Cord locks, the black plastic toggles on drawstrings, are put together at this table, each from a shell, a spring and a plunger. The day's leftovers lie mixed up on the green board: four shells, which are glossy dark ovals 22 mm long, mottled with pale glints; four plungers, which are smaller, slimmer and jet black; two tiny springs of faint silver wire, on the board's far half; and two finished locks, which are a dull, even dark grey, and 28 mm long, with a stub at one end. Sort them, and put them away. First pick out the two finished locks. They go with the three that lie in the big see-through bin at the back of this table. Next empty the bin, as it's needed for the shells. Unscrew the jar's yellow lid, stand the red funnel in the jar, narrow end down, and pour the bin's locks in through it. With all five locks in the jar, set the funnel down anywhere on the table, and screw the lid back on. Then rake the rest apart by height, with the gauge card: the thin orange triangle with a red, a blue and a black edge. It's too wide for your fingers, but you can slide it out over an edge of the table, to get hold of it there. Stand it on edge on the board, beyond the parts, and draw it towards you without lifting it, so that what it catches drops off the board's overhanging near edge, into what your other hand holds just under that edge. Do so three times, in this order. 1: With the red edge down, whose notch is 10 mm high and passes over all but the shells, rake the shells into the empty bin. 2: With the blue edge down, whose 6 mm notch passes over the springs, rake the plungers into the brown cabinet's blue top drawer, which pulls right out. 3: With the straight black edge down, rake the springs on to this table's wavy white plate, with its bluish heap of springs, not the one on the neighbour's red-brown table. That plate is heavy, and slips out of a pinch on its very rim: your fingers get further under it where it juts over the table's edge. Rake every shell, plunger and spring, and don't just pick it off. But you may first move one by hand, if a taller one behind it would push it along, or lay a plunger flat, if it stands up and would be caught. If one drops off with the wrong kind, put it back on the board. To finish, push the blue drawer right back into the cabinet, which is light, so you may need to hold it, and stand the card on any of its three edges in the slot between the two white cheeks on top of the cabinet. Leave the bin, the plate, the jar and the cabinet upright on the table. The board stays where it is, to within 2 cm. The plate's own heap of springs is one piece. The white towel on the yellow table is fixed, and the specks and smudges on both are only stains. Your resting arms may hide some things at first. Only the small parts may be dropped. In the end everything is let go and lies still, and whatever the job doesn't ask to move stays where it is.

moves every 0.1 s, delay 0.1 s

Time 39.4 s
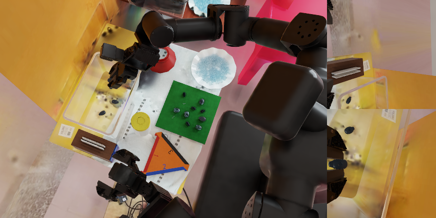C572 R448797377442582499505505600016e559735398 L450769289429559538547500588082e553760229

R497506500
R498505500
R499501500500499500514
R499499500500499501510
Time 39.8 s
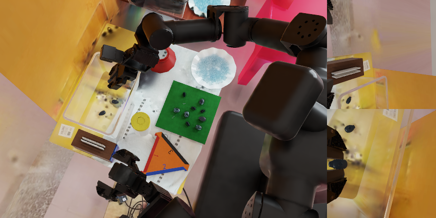C572 R448799376443582499504505600017e559735397 L450769289429559538547500588082e553760229

R498498501500500501507
R499499501
hold
hold
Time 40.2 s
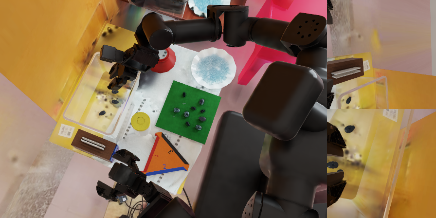C572 R447799376442582498504505600025e559735398 L450769289429559538547500588082e553760229

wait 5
R504477493
R508454485
R516459484
R525478485500501501500
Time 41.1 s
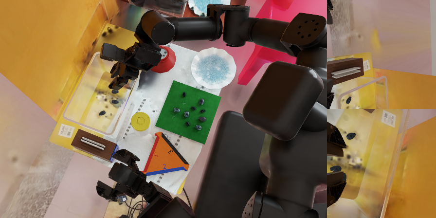C572 R450789373442582499505505600025e560736398 L450769289429559538547500588082e553760229

R533492487
R521495490
R521498494500501500500
R529500492
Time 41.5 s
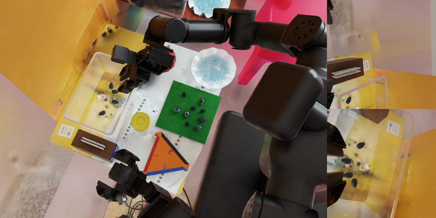C572 R461784368442582500506505600025e566741397 L450769289429559538547500588082e553760229

R535501488500501499500
R524501492
R524501492
R530501492500502500500
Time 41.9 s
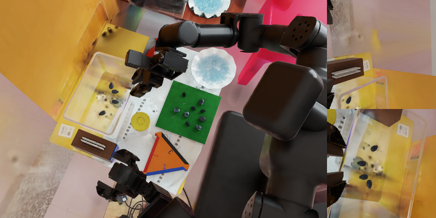C572 R472785365443582501508504600025e574746398 L450769289429559538547500588082e553760229

R535503489
R525502491e520503507
R525503493501501500500e520500509
R531505491
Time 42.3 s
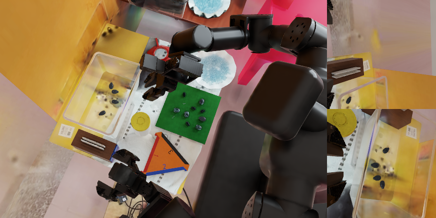C572 R484785362443582503511504599025e584749399 L450769289429559538547500588082e553760229

R537507485500500499500
R526505491
R525505492500501499500
R530506493e524497508
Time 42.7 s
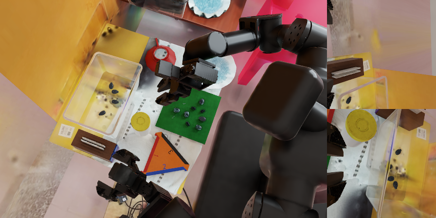C572 R496787358444583504512503599025e593750400 L450769289429559538547500588082e553760229

R535508490500501499500e528495509
R526506492
R526506490
R530507492500501500500
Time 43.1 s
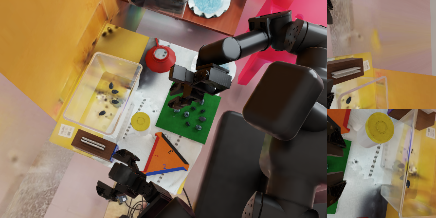C572 R507790356445583506514502599025e603750402 L450769289429559538547500588082e553760229

R536508489500502499500
R526505491
R525508491e520494503
R529512492500501499500e526492503
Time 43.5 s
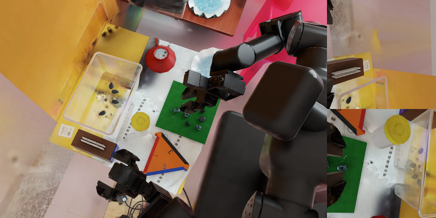C572 R519792353445583508516502599025e613749401 L450769289429559538547500588082e553760229

R536516488
R526511489500500499500
R524515491500501499500
R525520491
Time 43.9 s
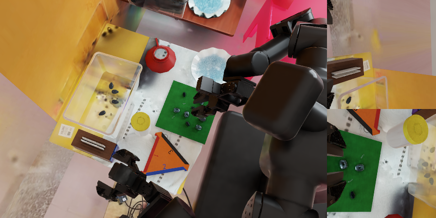C572 R529797351445583509518501598025e623747401 L450769289429559538547500588082e553760229

R531525489499501498500
R523518491
R519516492
R515516496500500499500e515498491
